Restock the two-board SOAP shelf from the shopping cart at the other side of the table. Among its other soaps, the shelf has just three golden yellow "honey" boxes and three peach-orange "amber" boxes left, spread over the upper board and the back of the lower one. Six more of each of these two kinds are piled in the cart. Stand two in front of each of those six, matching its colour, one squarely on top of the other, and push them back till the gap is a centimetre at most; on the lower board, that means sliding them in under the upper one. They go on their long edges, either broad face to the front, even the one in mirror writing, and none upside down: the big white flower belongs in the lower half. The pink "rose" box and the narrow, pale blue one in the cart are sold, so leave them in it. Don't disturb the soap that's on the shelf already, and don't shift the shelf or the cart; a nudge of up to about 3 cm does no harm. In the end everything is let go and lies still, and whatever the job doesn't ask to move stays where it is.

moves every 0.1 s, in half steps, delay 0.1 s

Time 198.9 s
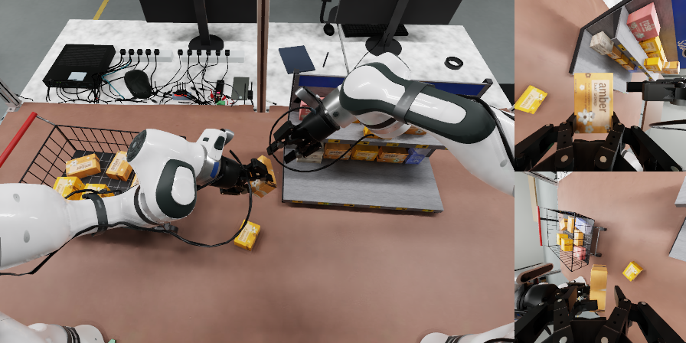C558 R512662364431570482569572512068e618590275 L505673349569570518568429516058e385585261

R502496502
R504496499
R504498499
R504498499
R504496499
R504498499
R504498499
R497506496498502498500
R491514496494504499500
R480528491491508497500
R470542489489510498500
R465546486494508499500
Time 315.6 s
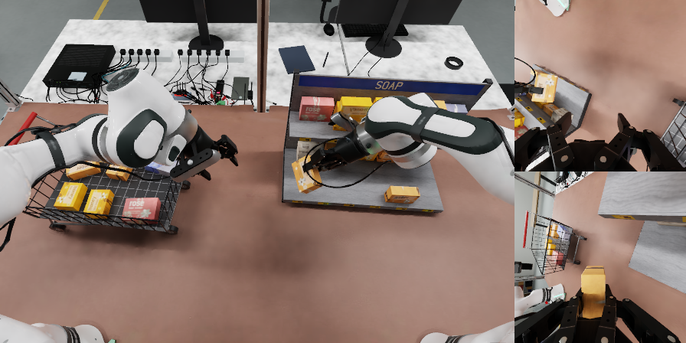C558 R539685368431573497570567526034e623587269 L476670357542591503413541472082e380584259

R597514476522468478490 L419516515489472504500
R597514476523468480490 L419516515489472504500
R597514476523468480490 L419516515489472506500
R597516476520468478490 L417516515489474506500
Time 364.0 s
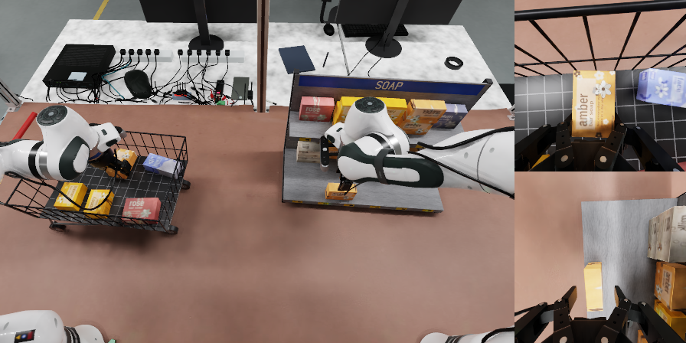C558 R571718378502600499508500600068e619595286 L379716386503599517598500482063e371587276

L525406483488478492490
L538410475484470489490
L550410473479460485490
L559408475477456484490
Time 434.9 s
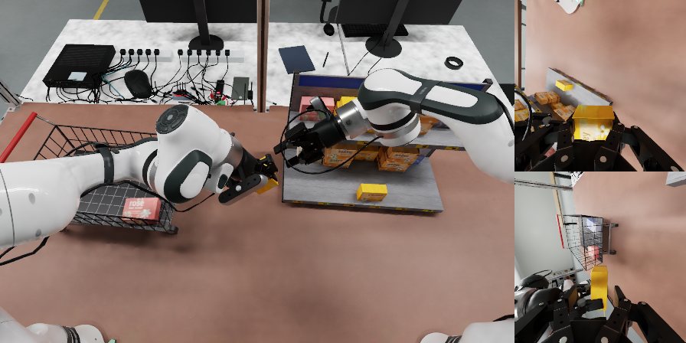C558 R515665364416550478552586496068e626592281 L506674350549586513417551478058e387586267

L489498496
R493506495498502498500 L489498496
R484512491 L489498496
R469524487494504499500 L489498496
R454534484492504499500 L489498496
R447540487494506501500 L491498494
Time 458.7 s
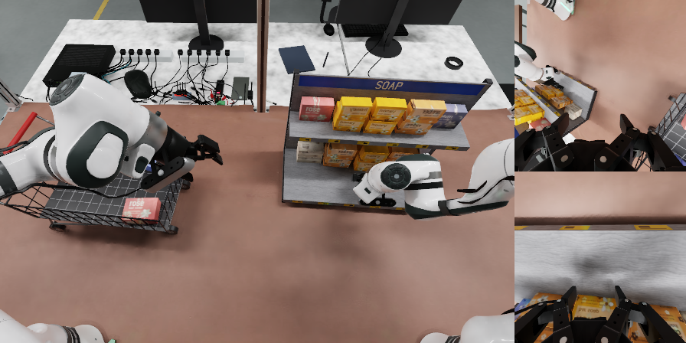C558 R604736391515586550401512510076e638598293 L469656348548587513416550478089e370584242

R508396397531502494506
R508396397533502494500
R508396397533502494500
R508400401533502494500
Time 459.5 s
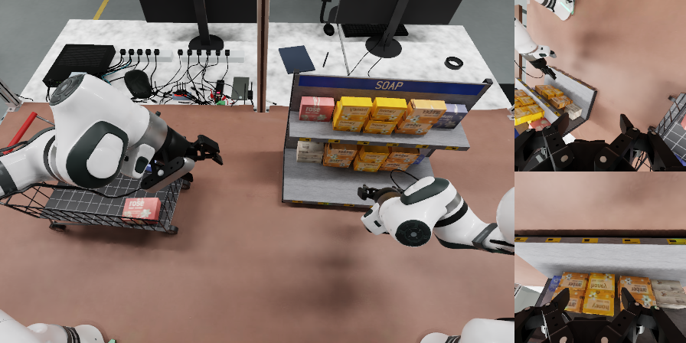C558 R602715370516568571401510513089e625585259 L469656348548587513416550478089e370584242

R515450450518502497500
R514464463514502498500
R511476472510502498500
R510482478506502499500
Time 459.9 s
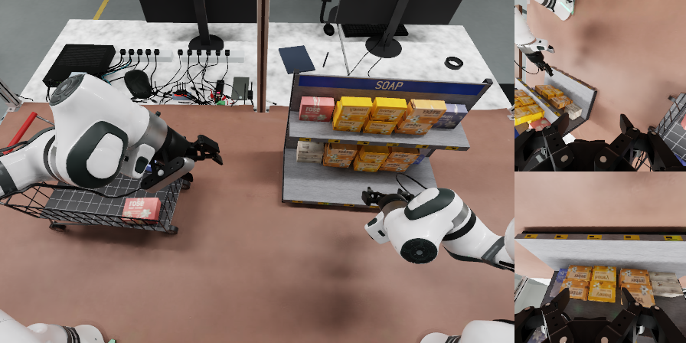C558 R603710365517563576401511514089e622585248 L469656348548587513416550478089e369584242

R509484482
R507484482
R507484482
R507484482
R507484482
R507484482
R507484484
R506484487
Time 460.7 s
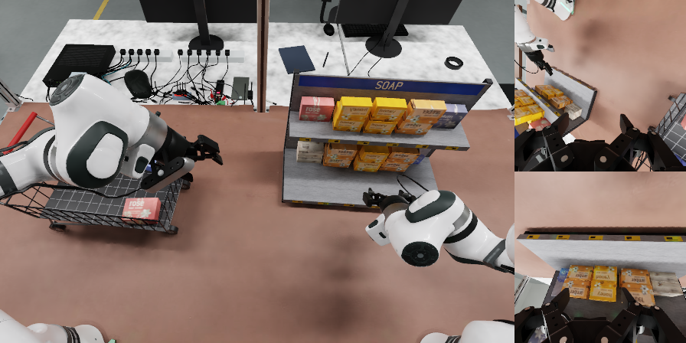C558 R604709364518562576402511514089e621585246 L469656348548587513416550478089e369584242

R503488491
R501492496
R500494498
R498496498
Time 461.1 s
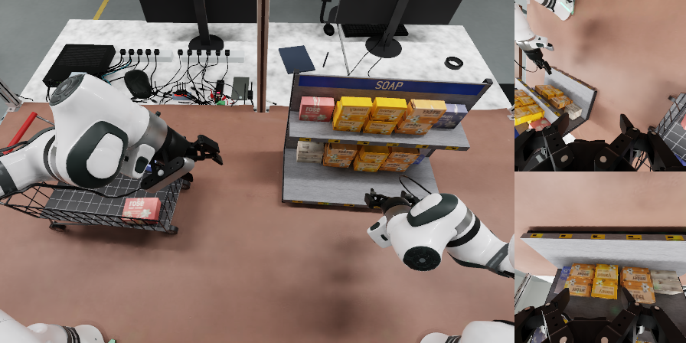C558 R604708363518561577402511514089e621585243 L469656348548587513416550478089e369584242

hold
hold
hold
hold
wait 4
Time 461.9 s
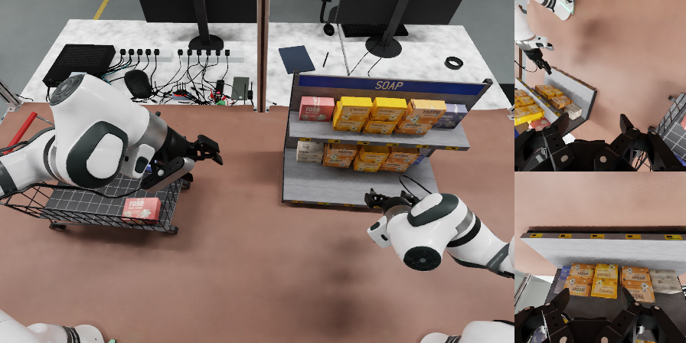C558 R604708363518561577402511514089e620585242 L469656348548587513416550478089e369584242

hold
hold
hold
R501510508498500500460
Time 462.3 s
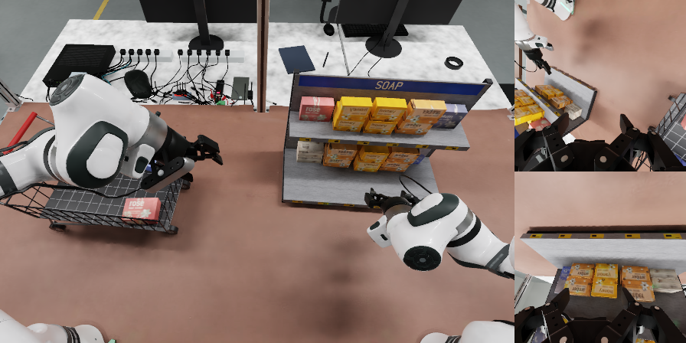C558 R604707363518561577402510515089e620585242 L469656348548587513416550478089e369584242

R503518518494498501460
R502534534488498502460
R503548550485498505465
R502564567479496506481
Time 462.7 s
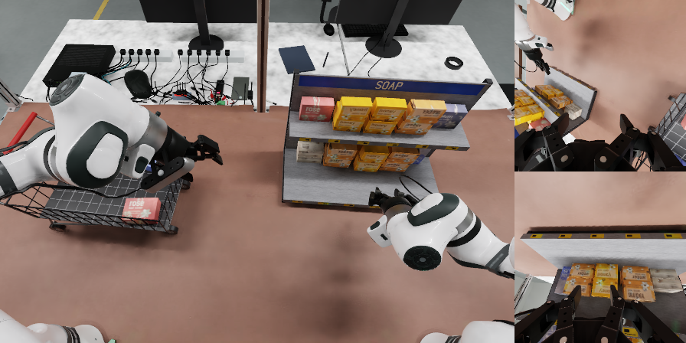C558 R604707363518561577402510515050e621585244 L469656348548587513416550478089e369584242

R502578577475494509489
R501588585473494509500
R502594587471492509500
R499594586471492509500
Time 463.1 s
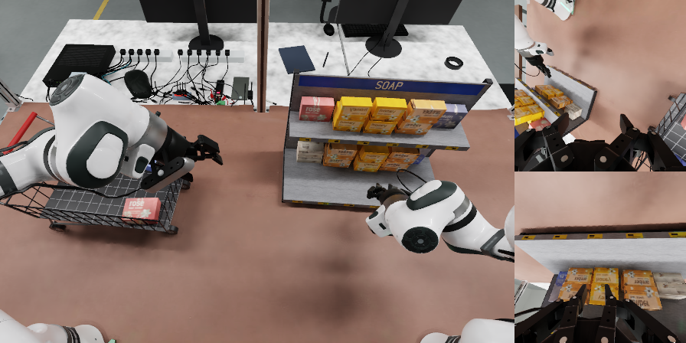C558 R605713370517567572401509515034e624585256 L469656348548587513416550478089e369584242

R499594586473492509500
R500590581475492511500
R502588579475494511500
R503584575477494510500
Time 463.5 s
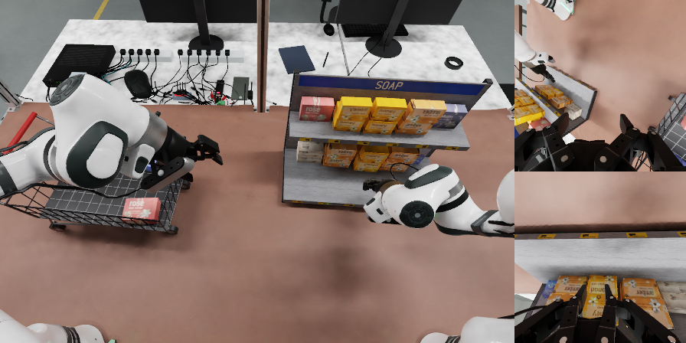C558 R605721380513575565401507511034e630588272 L469656348548587513416550478089e369584242

R505582570477496508500
R506578566479496508500
R506576564479496508500
R507572560481496508500
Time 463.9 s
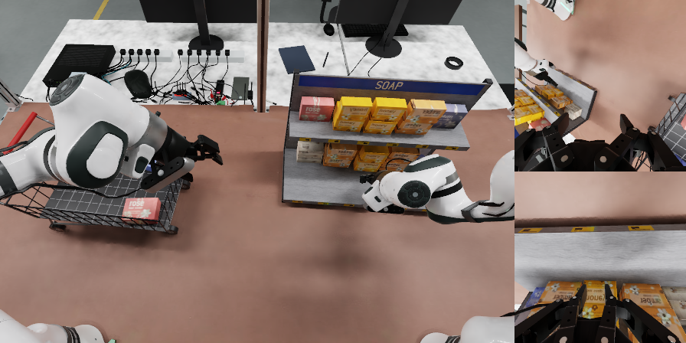C558 R605727388509580559401504510034e635592284 L469656348548587513416550478089e369584242

R508568557483496507500
R510562553487498504500
R511556549491498504500
R512550543492498503500
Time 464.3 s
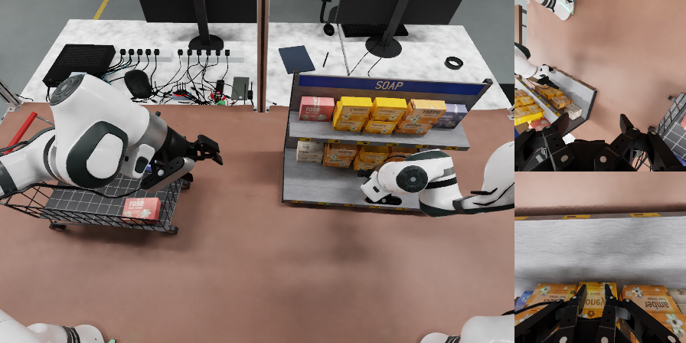C558 R604731394507583555400503508034e638596291 L469656348548587513416550478089e369584242

R513546538494498501500
R512544534494498501500
R512544530494500501500
R513546528492500501500
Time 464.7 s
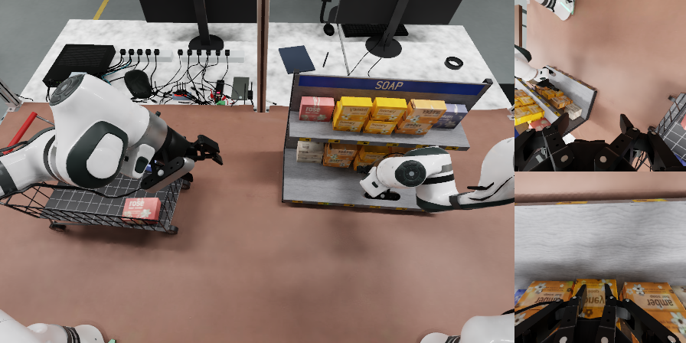C558 R604731399506583555400502508034e639598294 L469656348548587513416550478089e369584242

R513546528492500501500
R515546528494498501500
R515546528494498501500
R515548526494498499500
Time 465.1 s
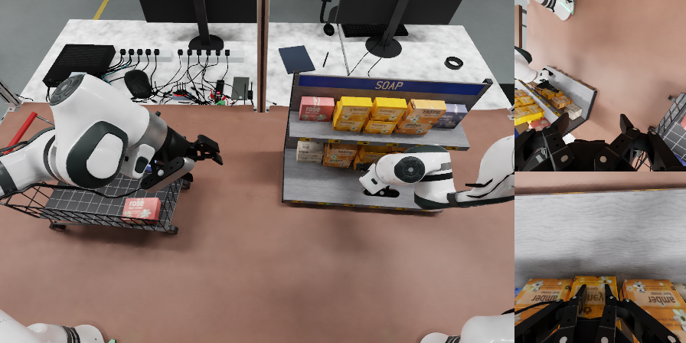C558 R604731401506583555400502508035e640599295 L469656348548587513416550478089e369584242

R513548528494498499500
R513546528494500501500
R513546528494500501500
R514546524494500499500
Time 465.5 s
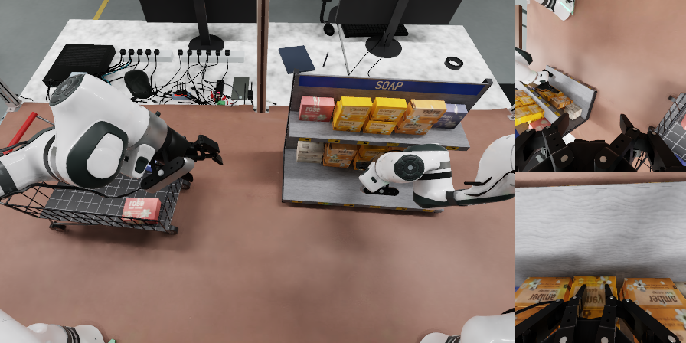C558 R604731403506583555400502508035e640600296 L469656348548587513416550478089e369584242

R516548520494500499500
R515548516494500499500
R517546513494500499500
R517546513494500499500
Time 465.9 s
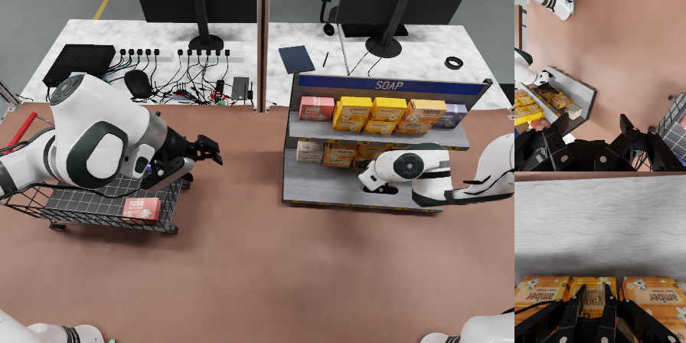C558 R604731404505584555400501508035e640601297 L469656348548587513416550478089e369584242

R517546513
R515544503
R515542495
R515542495
R514542487
R513540483
R514538477
R514534477
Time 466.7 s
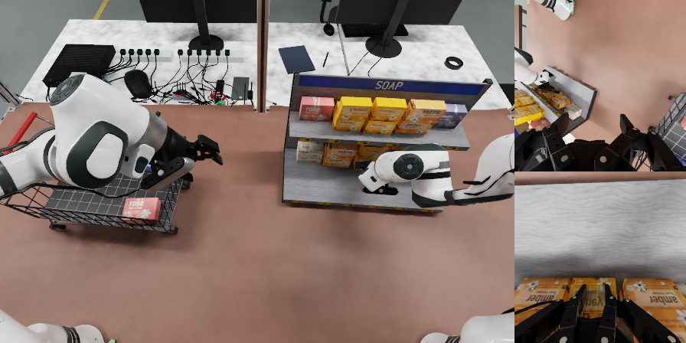C558 R604732403505584554400501508035e640601297 L469656348548587513416550478089e370584242

R515530479
R515526479
R515522483
R518520485
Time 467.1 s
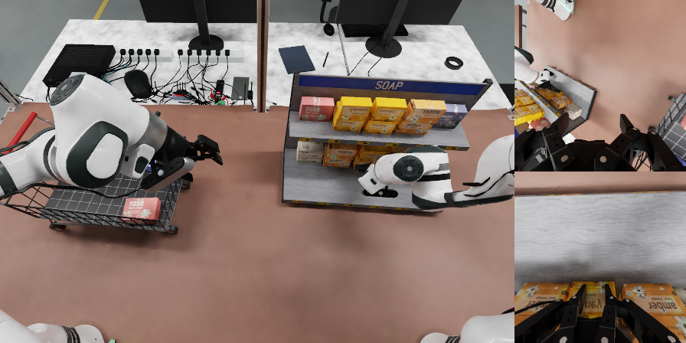C558 R604734401505585553400501507035e640601297 L469656348548587513416550478089e370584242

R518518489
R517518491
R517518491
R517520491
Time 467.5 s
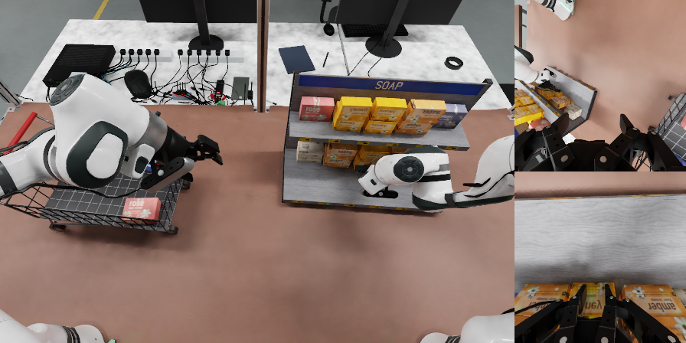C558 R604734400505585553400501508035e640600297 L469656348548587513416550478089e370584242

R517520491
R517520491
R517520493
R517520493
R517518495
R518516497
R518516497
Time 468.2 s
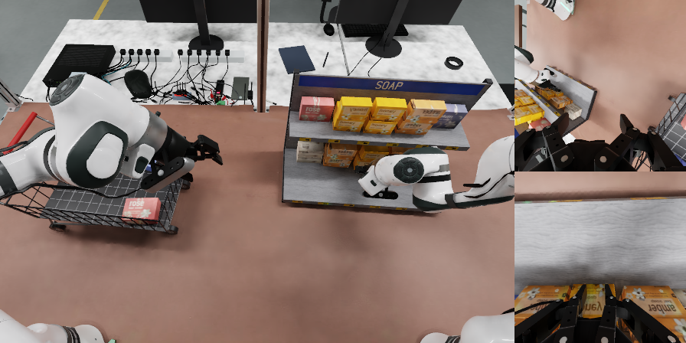C558 R604734399505585553400501508035e640600297 L469656348548587513416550478089e370584242

R518516497
R518516497
R518516497
R518516497
R516516497
R512512500
R507510503
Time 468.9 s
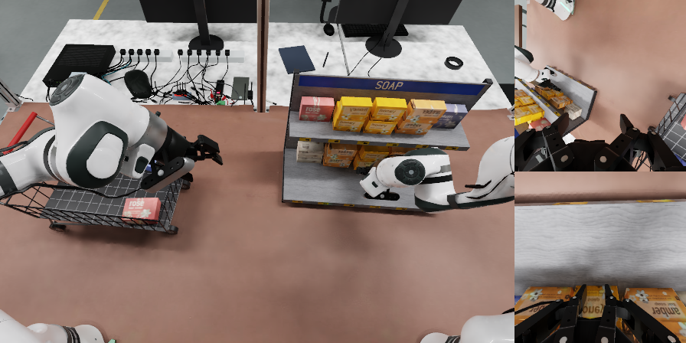C558 R605735399505585553400502508035e640600297 L469656348548587513416550478089e370584242

R501508504
R501508504
R501508504
R501508504
R501508504
R501508504
R501508504
R498508502
R498508502
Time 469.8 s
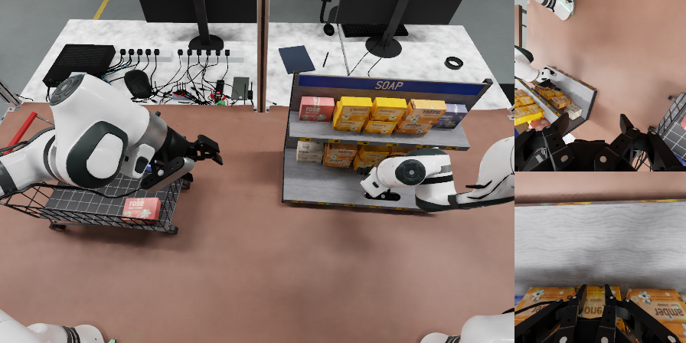C558 R606735399506585553400502508035e641601297 L469656348548587513416550478089e370584242

R496508503
R496506503
R496506503
R497506505
R497504505
R497504505
R497502505
R496506511
R497510517
R496510525
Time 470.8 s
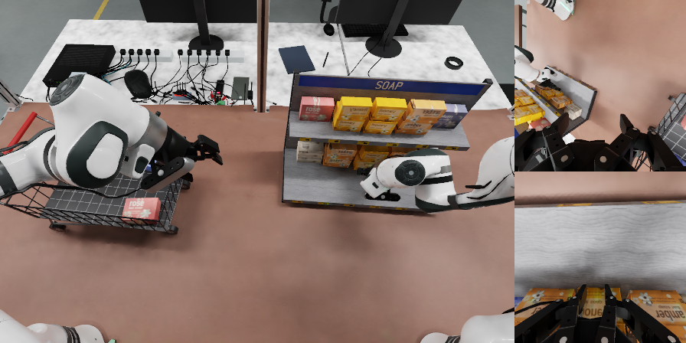C558 R606736398506585552400502508035e641601297 L469656348548587513416550478089e370584242

R496508531
R496506535
R496506535
R496506535
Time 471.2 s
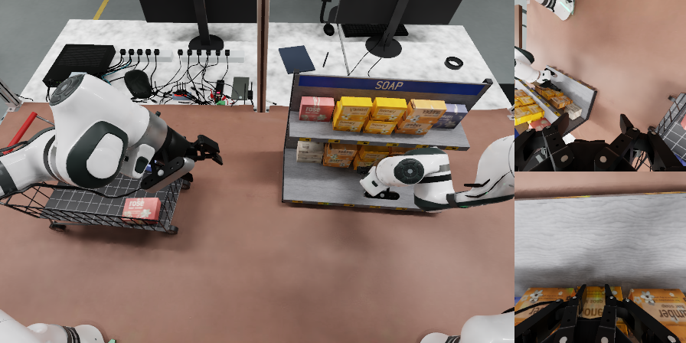C558 R607736401506585553400502509035e641602298 L469656348548587513416550478089e370584242

R496506533
R495504529
R495504529
R496504531
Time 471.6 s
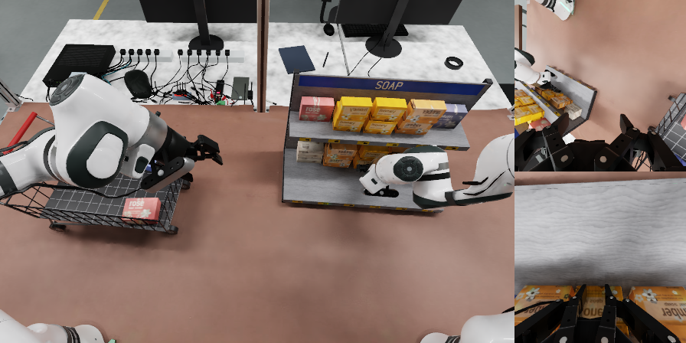C558 R607737403506584553400502508035e642603300 L469656348548587513416550478089e370584242

R495502529
R495502529
R495502527
R495502527
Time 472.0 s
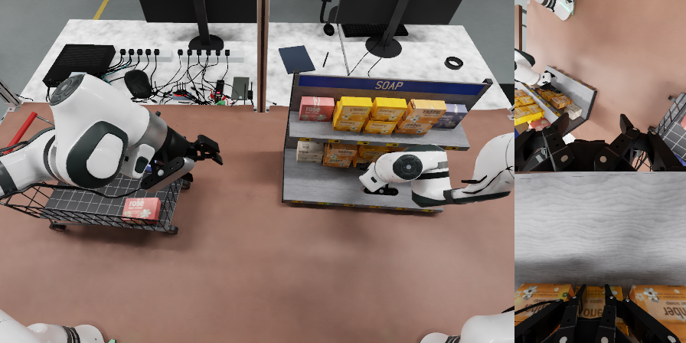C558 R607737405506584553400502508035e642604301 L469656348548587513416550478089e370584242

R494500525
R494500525
R494500525
R494500525
R496500525
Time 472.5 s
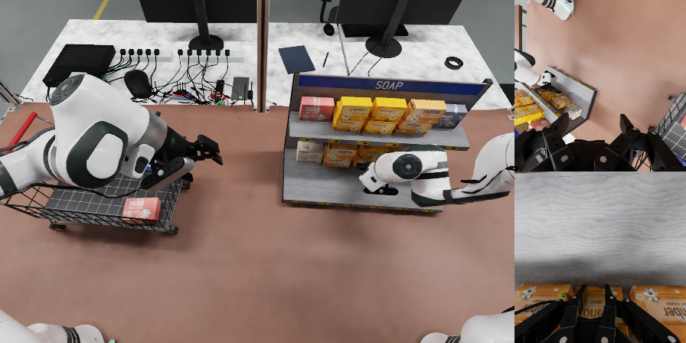C558 R607737405506585553400502508035e642604301 L469656348548587513416550478089e370584242

R496500525
R496498525
R496496525
R496496525
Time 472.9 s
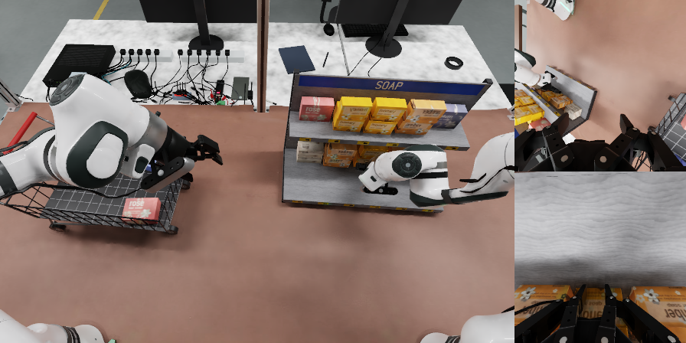C558 R606738405506585552400502508035e642605301 L469656348548587513416550478089e370584242

R496494525
R496494525
R496494525
R496492513
R494490499504500501500
R490486477
R488482455507500503500
R480478436509498503500
R475472419509498503500
